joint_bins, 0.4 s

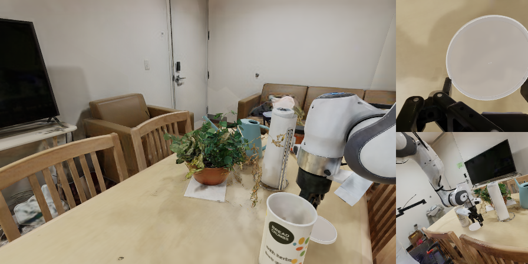R joints -12 34 11 -131 -19 163 14, 508 26 23, -2 1 -100, 0 100 1, 85. Camera 359 493 443, 75 -55 -36, -60 -80 -1

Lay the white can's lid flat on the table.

128 130 128 130 129 127 128 132
